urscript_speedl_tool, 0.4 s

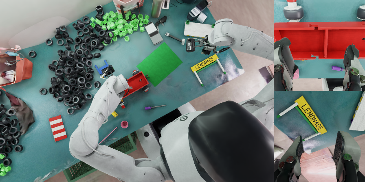R 378 1006 290, -1 100 0, 3 0 100, 50. L -109 1110 91, -4 99 12, 87 -2 50, 79. Camera 1265, 0 100 4, 100 0 0

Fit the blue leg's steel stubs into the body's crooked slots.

speedl(in_tool([0.000, 0.000, 0.000, 0.00, 0.00, 0.00]), a=5) # right
rq_move(148) # right
speedl(in_tool([0.128, -0.057, 0.010, 0.02, 0.41, 0.01]), a=5) # left
rq_move(37) # left
